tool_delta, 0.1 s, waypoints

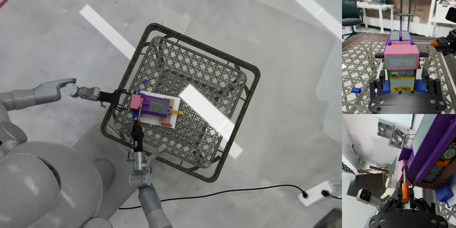R -155 1350 96, -7 8 99, 31 95 -6, 12. L -209 1382 199, 98 6 -19, -19 0 -98, 69. Camera 1491, 0 99 10, 100 0 0

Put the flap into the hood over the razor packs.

R500500499500500501488 L499498496500500501501
